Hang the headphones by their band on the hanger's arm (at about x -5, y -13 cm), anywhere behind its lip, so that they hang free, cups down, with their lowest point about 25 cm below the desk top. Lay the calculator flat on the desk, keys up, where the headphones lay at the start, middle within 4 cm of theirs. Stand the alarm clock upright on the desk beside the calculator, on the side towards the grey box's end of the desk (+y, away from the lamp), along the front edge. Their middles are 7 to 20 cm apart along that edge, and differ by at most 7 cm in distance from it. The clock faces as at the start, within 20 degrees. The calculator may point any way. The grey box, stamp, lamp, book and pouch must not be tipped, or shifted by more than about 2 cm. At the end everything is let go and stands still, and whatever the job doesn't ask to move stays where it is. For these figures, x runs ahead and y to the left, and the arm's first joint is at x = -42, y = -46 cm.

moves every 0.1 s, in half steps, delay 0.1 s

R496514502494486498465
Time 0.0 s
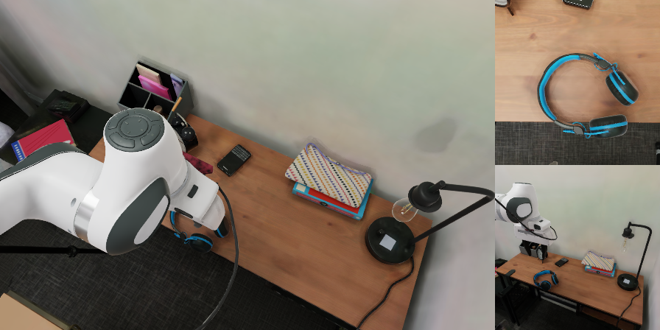C564 R466678305499600503590502456080e421561207

R490530503488472497465
R488542505482460495480
R486550509478454495500
R489550513476450495500
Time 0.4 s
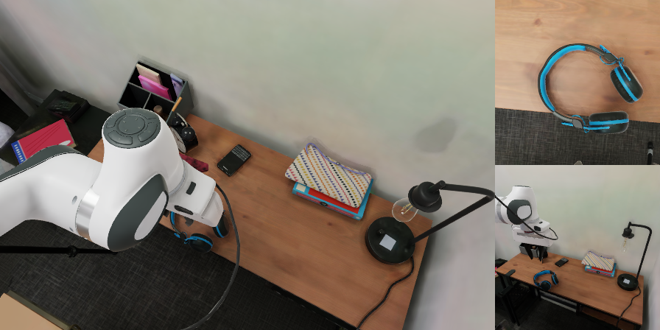C564 R464682304500600498594499467046e422561210

R491548517476450495500
R491546517474450496500
R491546515474450496500
R491544515474450496500
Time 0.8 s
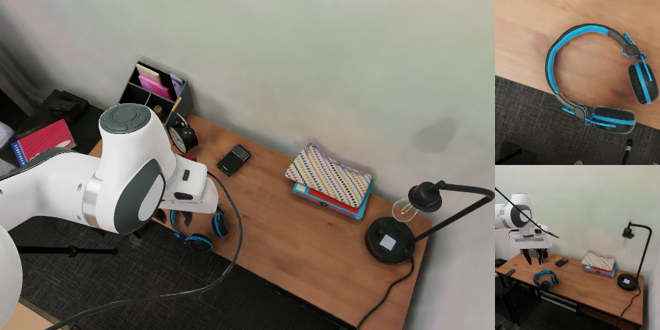C564 R462690305505599487599494490046e426561219

R493544514474450496500
R493544514474450496500
R493544514474450496500
R493544514474450496500
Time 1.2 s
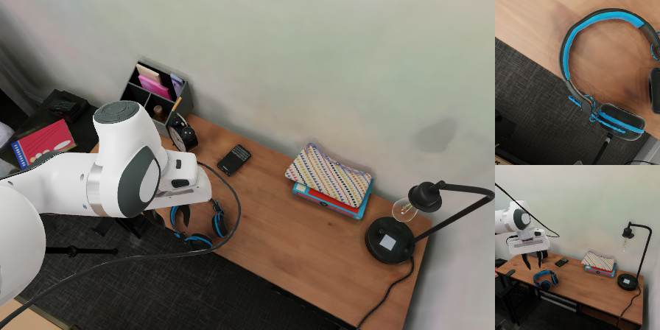C564 R460696306510597479599492512046e429563227

R491544517476450495500
R491544517476450495500
R493544516474450496500
R493540514476452495500
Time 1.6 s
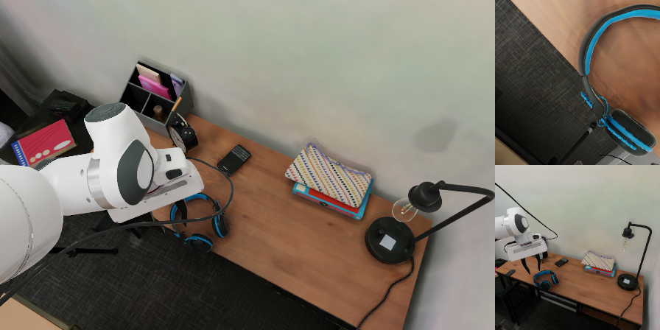C564 R458705307520594471592493539046e432566237

R495534516478458495500
R497528514482464495500
R501516514486474497500
R503510512488478497500
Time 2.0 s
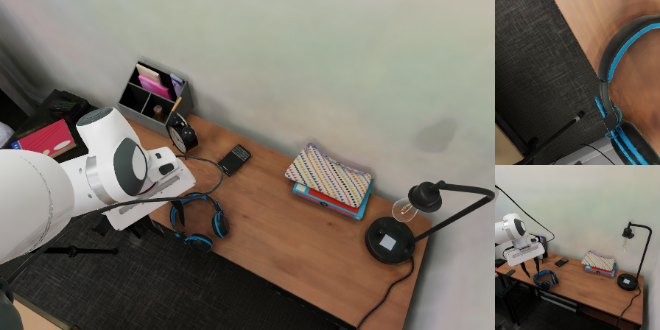C564 R456711308527590467582496557046e434569244

R505508512488480497500
R505508510490480497500
R501510510490478495500
R501512510488478495500
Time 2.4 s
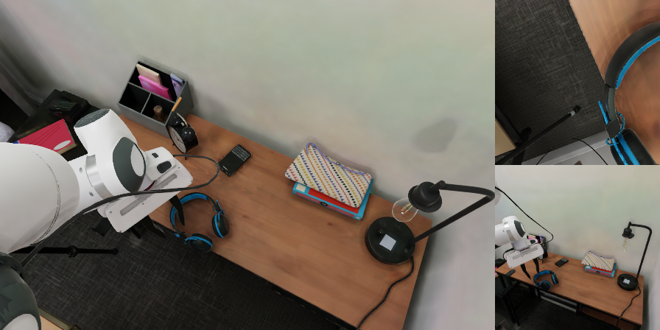C564 R456713309531589466577498564046e435570247

R501508510490482497500
R503502510492488496500
R505496510496492496500
R506492508496494496500
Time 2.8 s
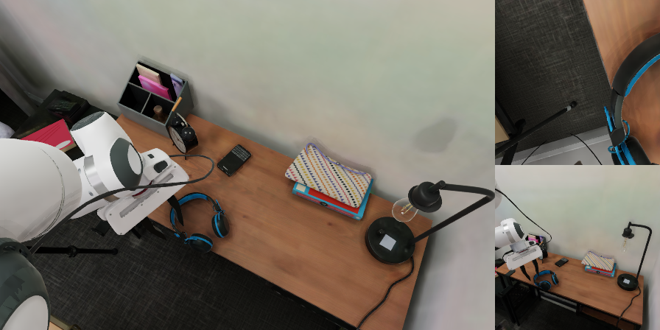C564 R455716309534587465572500569046e435572250

R506490508496496498500
R506490506496496498500
R504494506
R502498504
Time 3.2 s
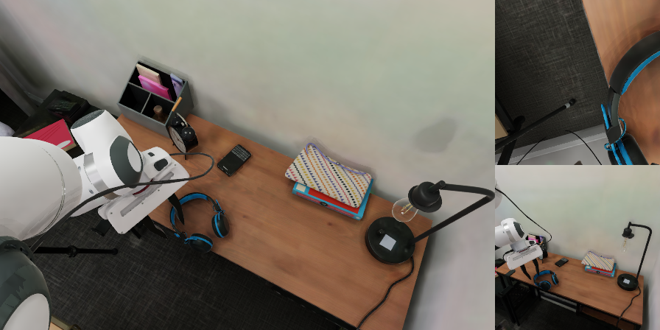C564 R455715309535587464571500570046e435572250

hold
hold
hold
hold
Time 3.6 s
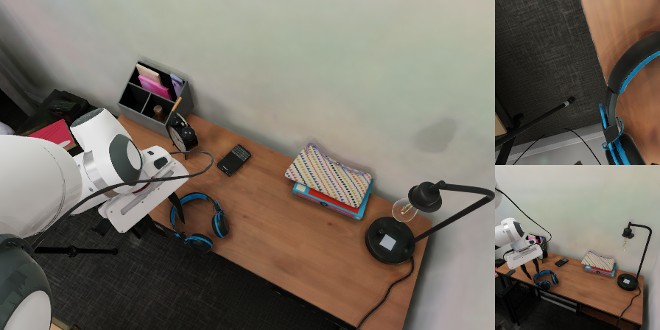C564 R455715310535586464571501571046e435572250

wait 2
R500522500
R498548502
R496570502502502500500
R494584506504506500500
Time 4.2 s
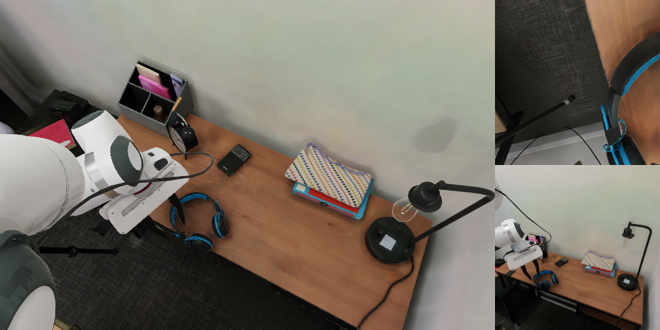C564 R456717309536586463570502571046e435573252

R494584508506506500500
R497578510506506500500
R497564510506506500500
R499552510506506500500
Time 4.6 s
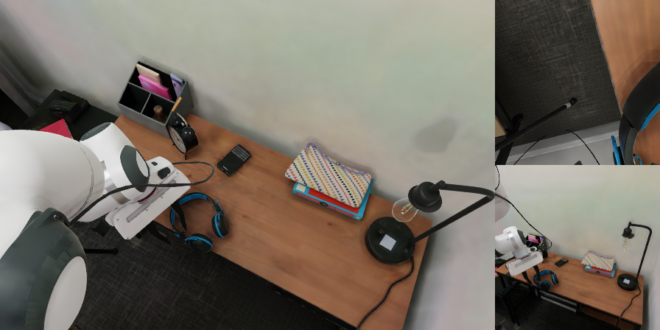C564 R455726309536585462570502571046e438578259

R499540510506504500500
R499534510508504500500
R499524510508504500460
R498518508508504500460
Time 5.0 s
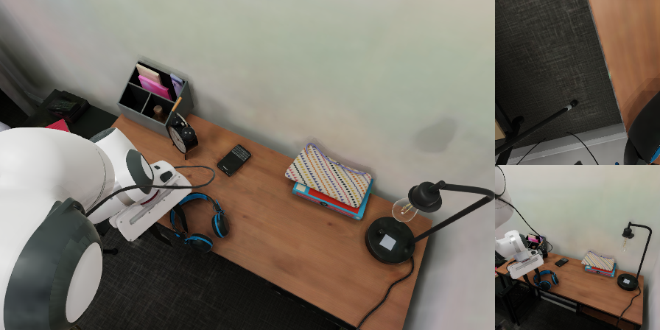C564 R455732309536585462570503571046e439582263

R498512508508504500469
R498510506508504500489
R498510504506504500492
R498510504506504502493
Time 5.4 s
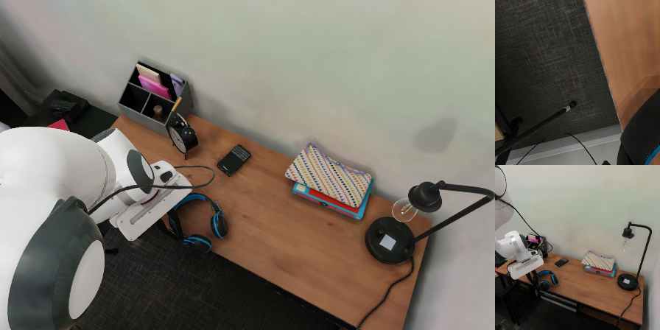C564 R455733310536585462571502571008e439582264

R498510502506504502493
R490462497
R479412491
R479414489
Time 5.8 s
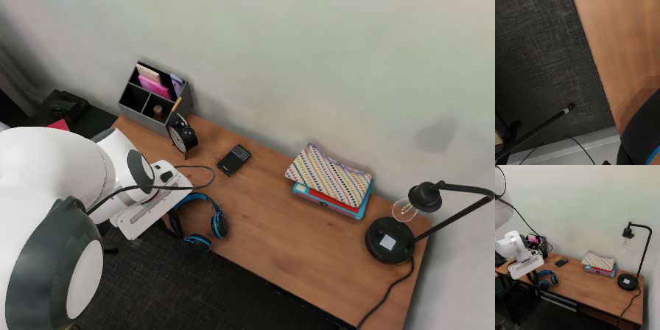C564 R455734310536586463572500570007e439582264

R483422485
R489440479
R493458474494500500493
R493468474492500500493
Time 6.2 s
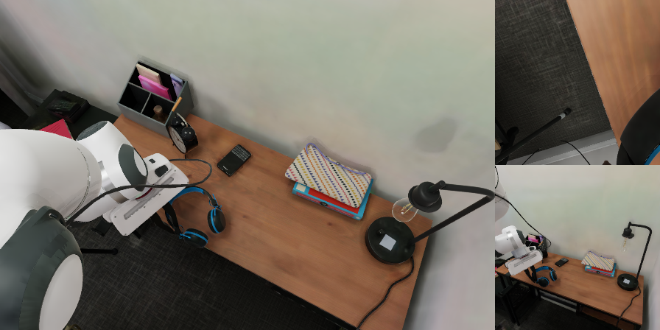C564 R453726312535587466572498569007e437578258

R495472480494500500493
R497480488
R500486496
R502494498
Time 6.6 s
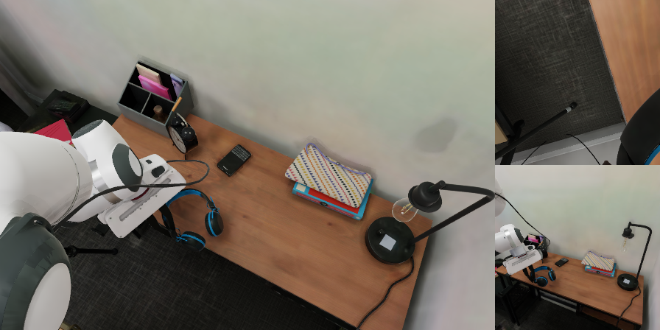C564 R452723309535586464572500569007e436576256

hold
R502504502
R502506502
R502506504
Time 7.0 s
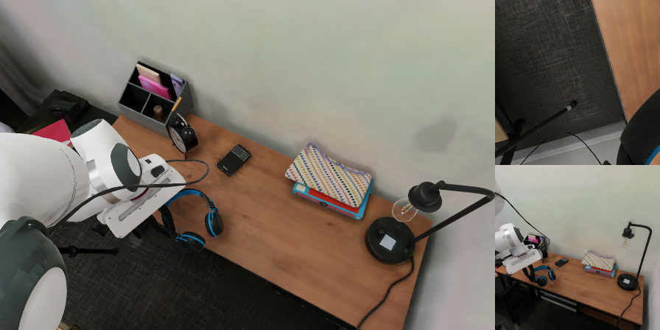C564 R452722309535586464572500569007e435575255

R500506504
R498504504
R498504504
R498504504
R500506504
R500506504
R500504504
R500504504
R472482502500516500508
R442460497502530500500
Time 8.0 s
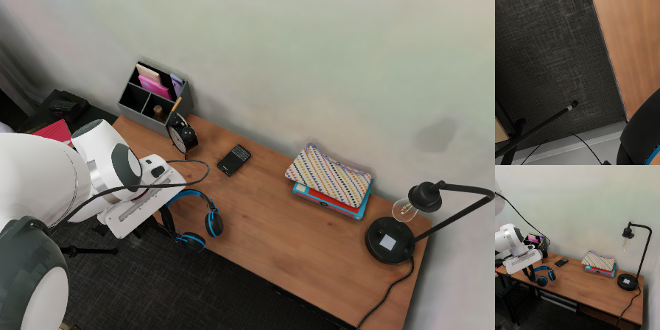C564 R452722308535586464572500569007e436575255

R418454497504542500500
R408450497508546500500
R408466499514546499500
R412482501516544497500
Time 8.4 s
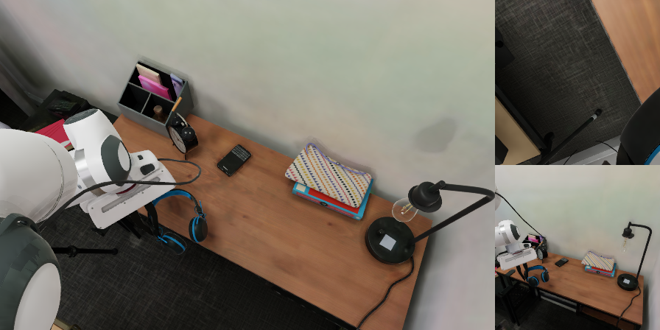C564 R440719309524588460584502554008e434574254

R414498503520542497500
R412510507522542499500
R410518509524542501500
R410522507524544501500
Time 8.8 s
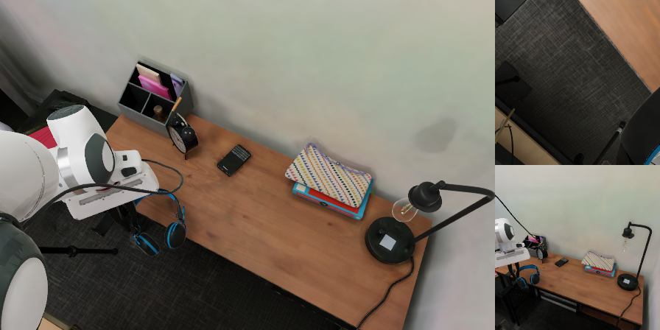C564 R427719311516591463593499536008e432574254

R410524507524544501500
R408526509524544503500
R408528509524544503500
R408528509524544503500
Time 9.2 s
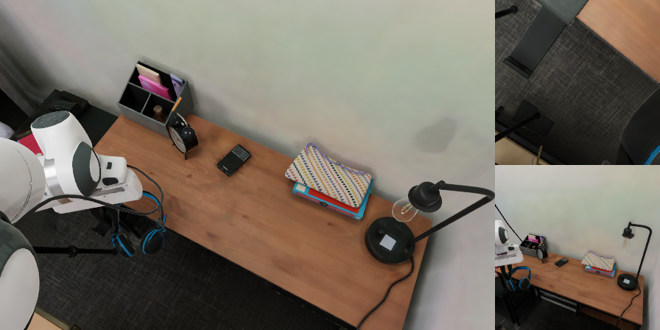C564 R415722314508595470598498519008e430574254

R408530509524544503500
R408530509522542503500
R406530507522542503500
R406530509522544503500
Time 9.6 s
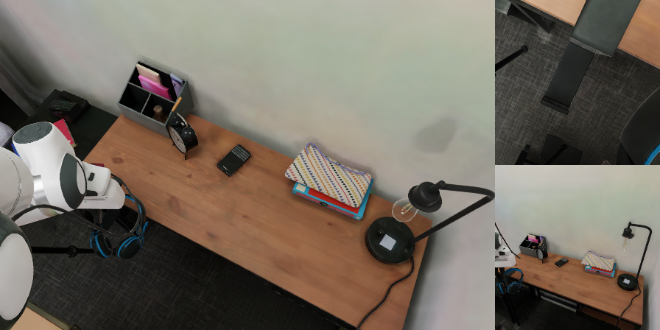C564 R400726317500598482600499496008e427575256

R408530509522544505500
R412530511522544503500
R420534511522542503500
R427536512522540501500
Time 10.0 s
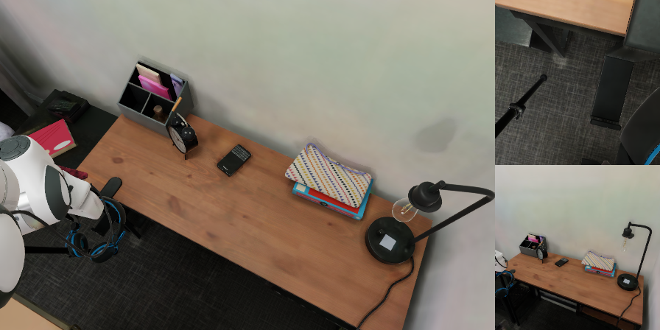C564 R385730319495600493597503475008e422577259

R441548513520534495500
R453558515518530491500
R469574522515526487500
R478584527513522485500
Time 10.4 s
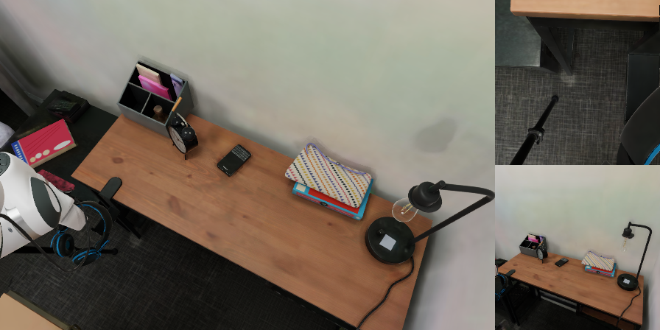C564 R376736321496600502591505459008e413581263

R488594531511518483500
R492598533511514481500
R496600532513510483500
R496600530513508483500
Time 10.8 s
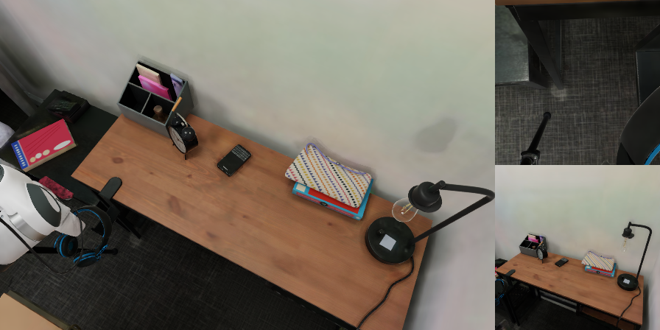C564 R374747323503600505588500452008e402588268

R499596526515504487500
R501592524515502489500
R503580522516500491500
R505570522514500491500
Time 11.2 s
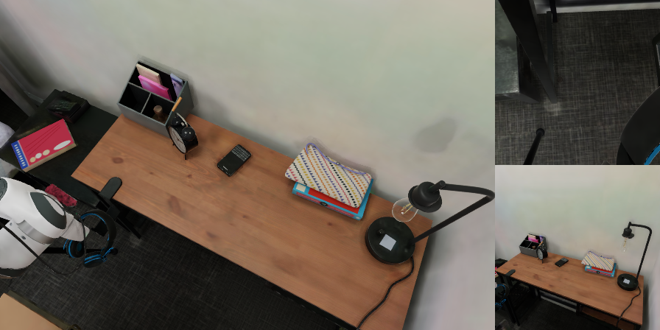C564 R374762325510599510586496449008e388601271

R507556524516500491500
R507544526518500491500
R510534527520498491500
R510528527521498489500
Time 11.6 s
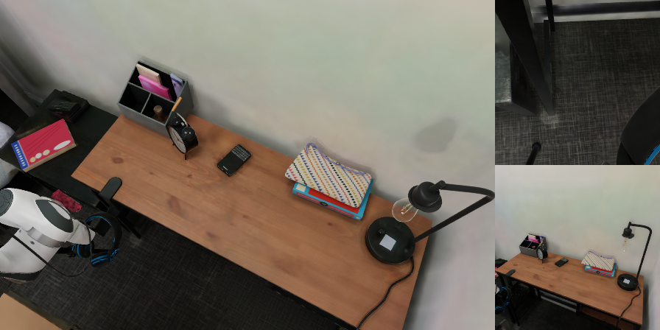C564 R375771327514598515585495448008e380610272

R507518524518498491508
R505514524518500491500
R505512524518500493500
R507512524518500493500
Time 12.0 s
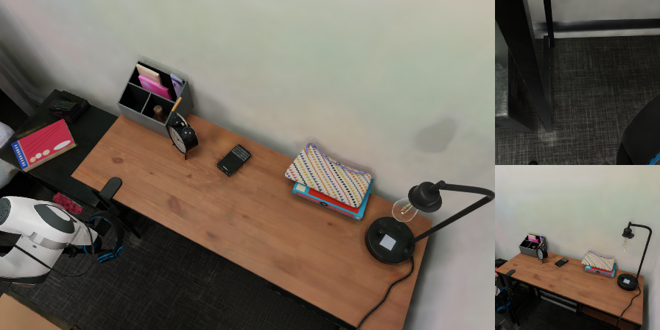C564 R376774329519596521586494448008e372616268

R509512524518500493500
R509512524518500493500
R509510525518500493500
R507508522516500495500
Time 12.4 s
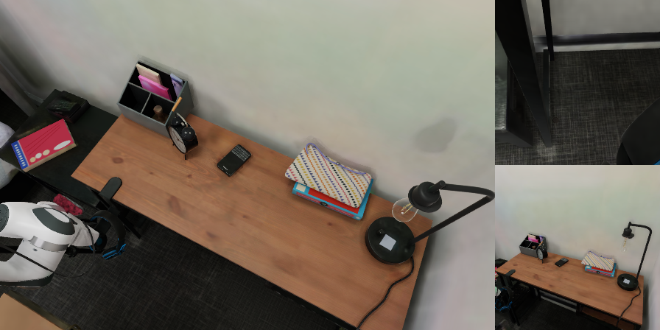C564 R377776331522594526585494448009e367620265

R505504518512500497519
R503500514510500499519
R501496512508500500510
R501494510506500500500
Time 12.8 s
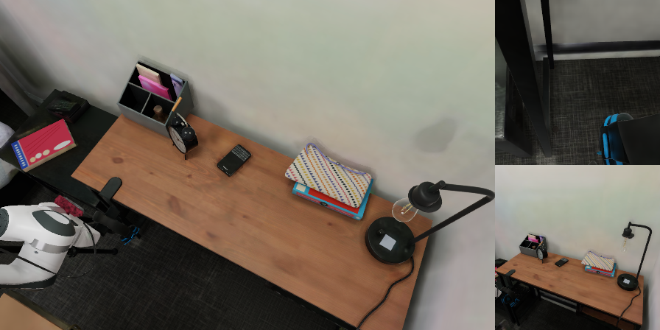C564 R378778333524592530585494448026e363624263

R500492508506500500500
R500494506
hold
hold
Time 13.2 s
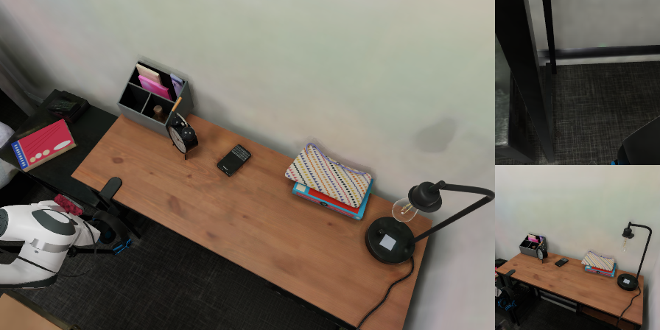C564 R378777334524592532585495448026e363624262

R502500496
R502500496
R502498498
R502498498
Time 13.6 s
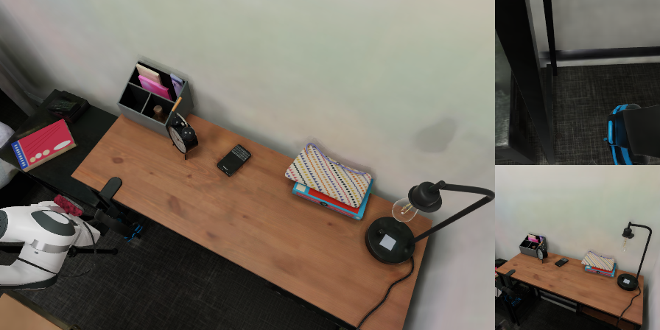C564 R378777334525591532585496448026e362625261

hold
hold
hold
R489470487
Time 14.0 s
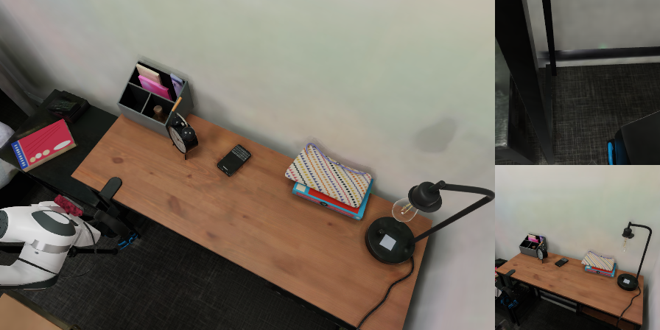C564 R378777334525591532585496448026e362625261

R481444477
R476410467494500504500
R474386461488500505500
R486362465480498507500
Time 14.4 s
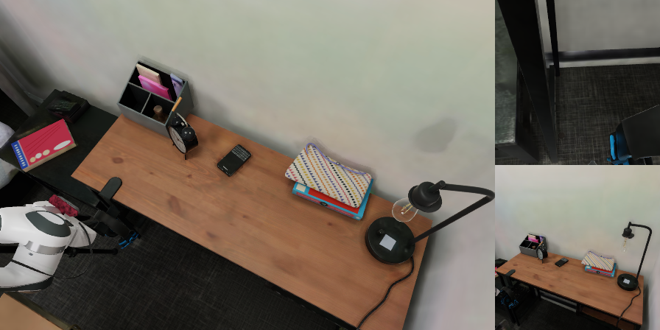C564 R376774333524591533585497448026e361622259

R502348468474494507500
R519338475471486510540
R531332484471480512540
R552332499473470510538
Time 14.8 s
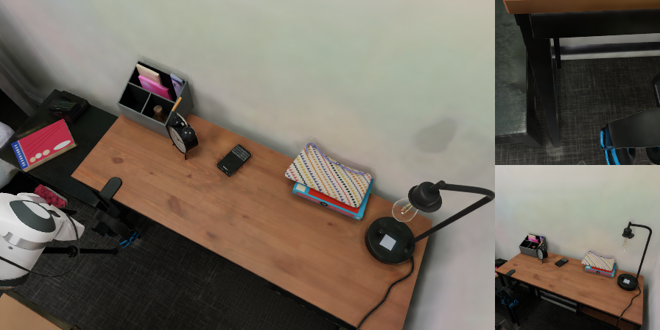C564 R374757331520594528586496449041e370603258

R567336508476464507518
R581348517482458507507
R592358525484456505500
R602372530486454505500
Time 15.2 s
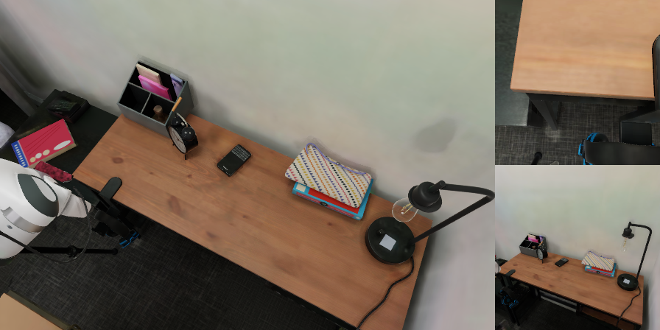C564 R384734334511598519593497463078e397582259

R608380538488454503500
R611386542488454505500
R611390544488454505500
R609392546488454505500
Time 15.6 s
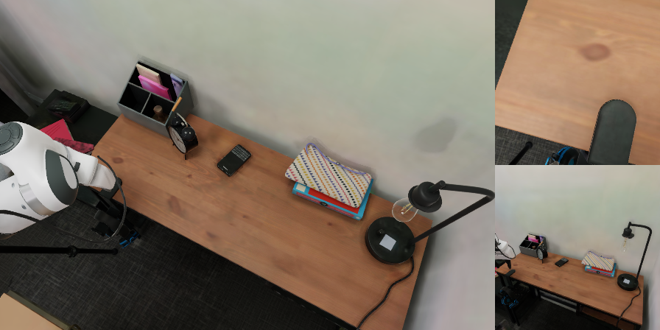C564 R401718341505599516599498483078e415574254

R607392552488454505500
R603396556488454505500
R602402558488454505500
R593420555488456505500
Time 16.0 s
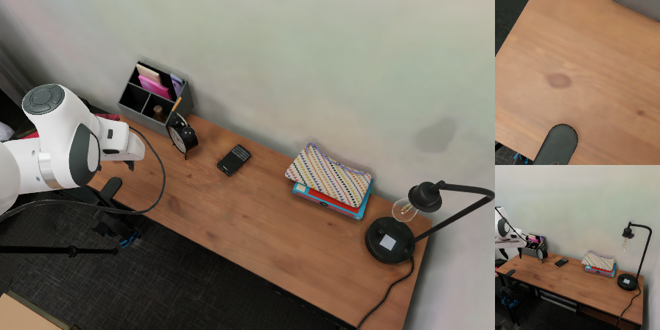C564 R418705348500599511600500504078e424570249

R585434551488456505500
R562454540490466505500
R563470542490464507500
R565482548490462507500
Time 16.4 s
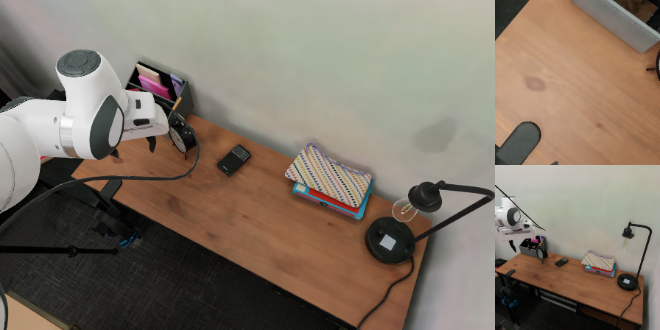C564 R431696354496600507598502522078e428571249

R575492554488458507500
R586496559488456507500
R588496563488456509500
R588496563488456509500
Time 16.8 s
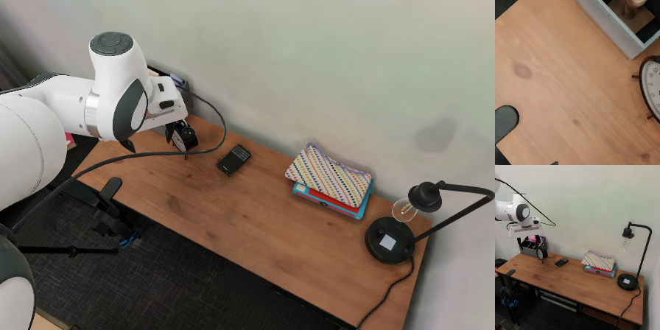C564 R441695359494600501592505540078e431574254

R561496553490468509500
R555496549492470506500
R549494545492470506500
R549492543492472506500
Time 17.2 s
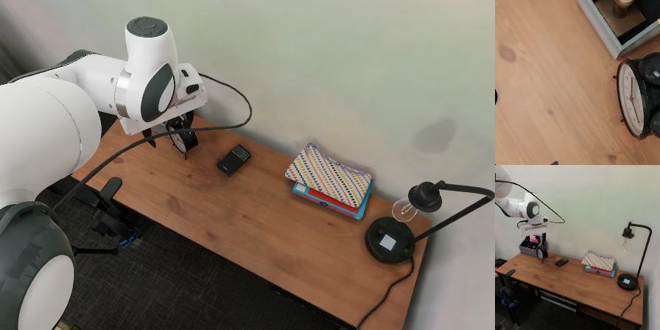C564 R451696364492600496584509554078e435579261

R540490536494478506500
R540490532494482504500
R538490528496482504500
R536490526496484504500
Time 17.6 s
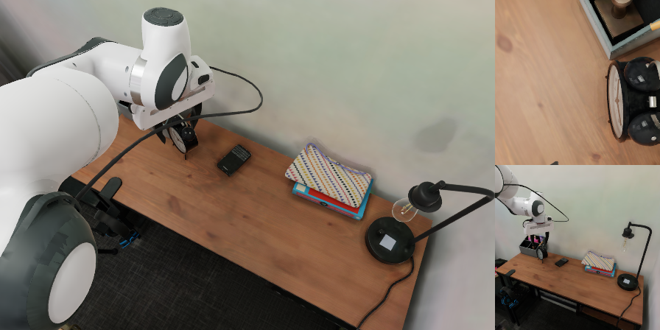C564 R456696368490599493578512561078e438583265

R535490524496484504500
R533490520496486502500
R533490520496486502500
R531490518496486502500
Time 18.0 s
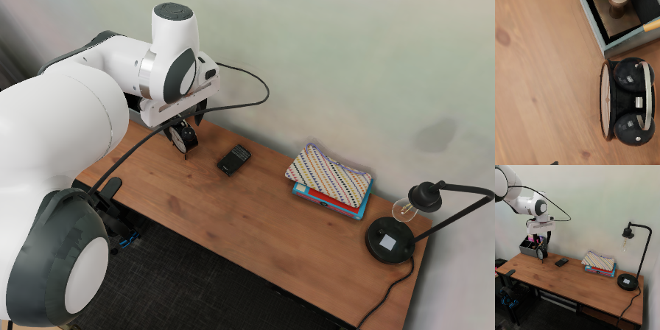C564 R459696370489599491574514565078e439586267

R531488518496488502500
R529488514496490502500
R525488511496492500500
R521490509498494500500
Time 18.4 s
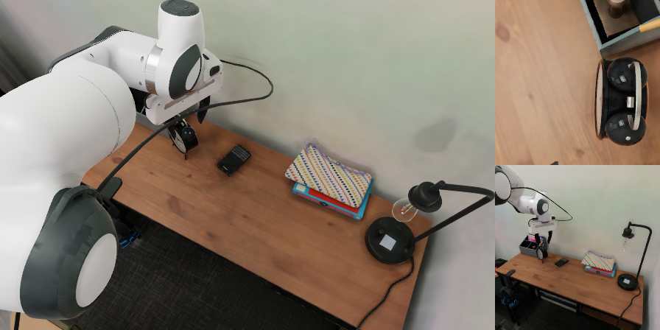C564 R461696371489599490572515568078e440588269

R518490507
R516488505
R518488505
R518490505
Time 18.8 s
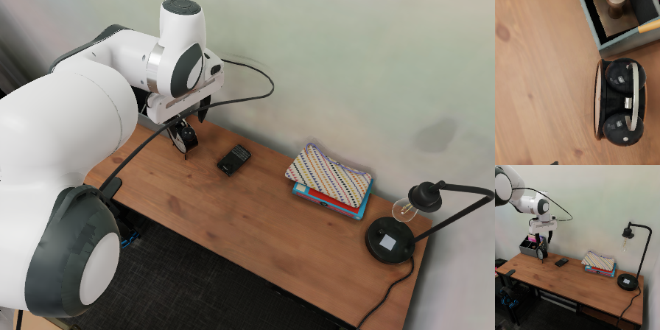C564 R461696372488599490571515569078e441588269

R514494503
R506498502
hold
hold
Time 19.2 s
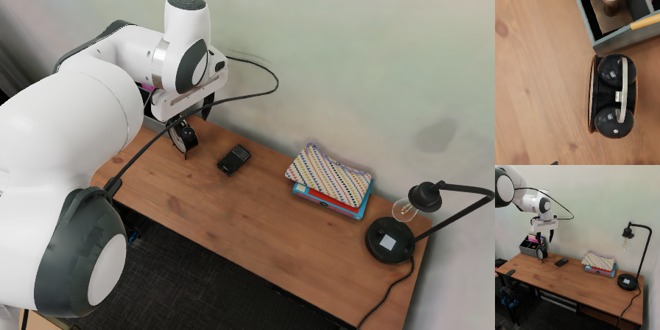C564 R464694372489599489570516569078e442589269

hold
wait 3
R487512515
R472526532500504500500
R461542546
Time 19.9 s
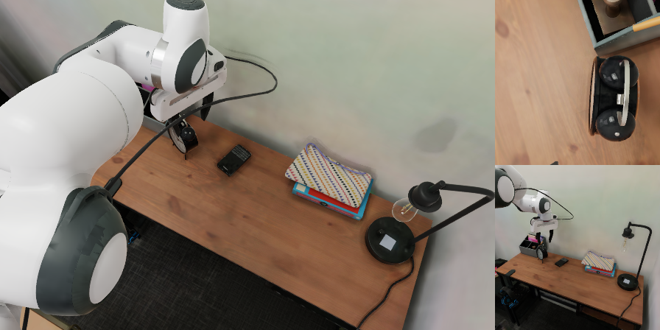C564 R463695373489599489570516570078e442590270

R455554557498508500500
R459566552500508498500
R467572546500508498500
R478576531500506498500
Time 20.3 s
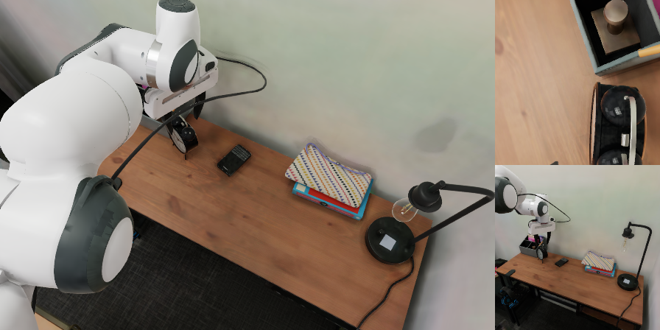C564 R456702378488599488570517569078e441596275

R487578521502506498500
R493574514504506498500
R494566508506506498500
R494554506506506498500
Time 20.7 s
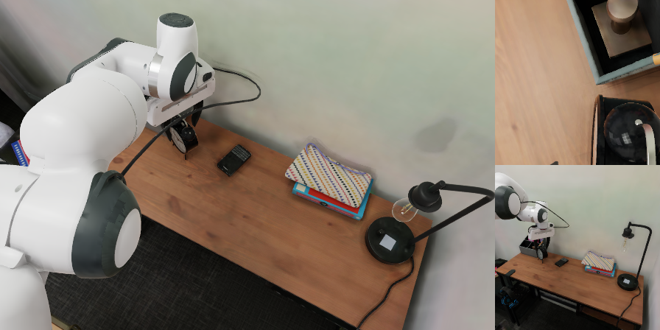C564 R454713379488598486570519569078e441602279

R494542504506506498500
R494534504504504498500
R494528502504504498500
R496520504504504498460
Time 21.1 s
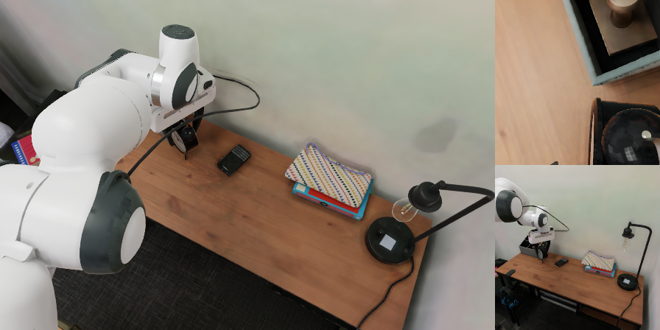C564 R454719379488598487571518568078e441605281

R496512504506504496460
R498508506506504496460
R496506504506504498460
R496504504504506498460
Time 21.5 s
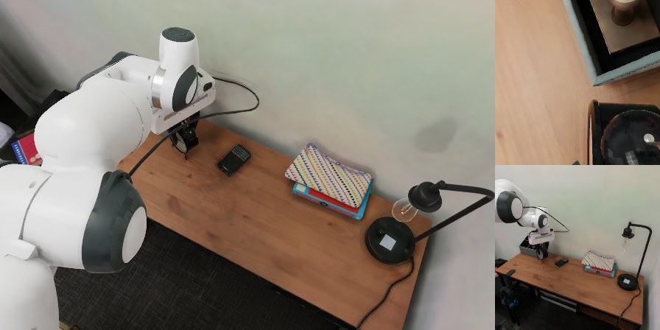C564 R453721379488598487570518569049e441605281

R496504504504506498460
R498476498504504498490
R501448490
R501448488
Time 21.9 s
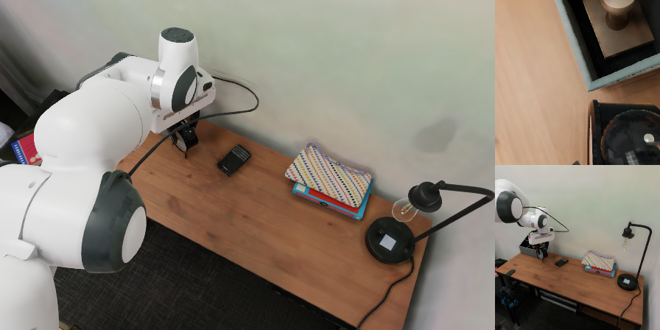C564 R453721380488599488572517568049e441605281

R501450486
R501460486
R501472484
R499478486
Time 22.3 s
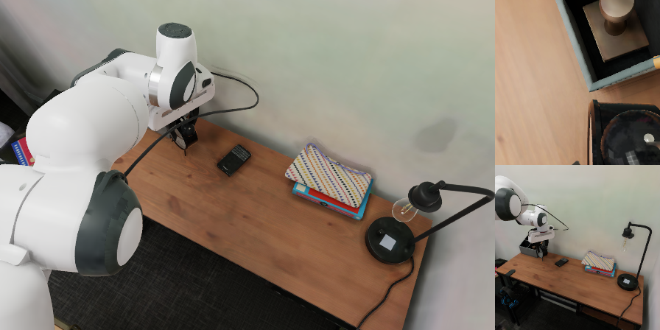C564 R453717381488599490572516568049e441603280

R501480488
R501480490
R502482492
R502488492
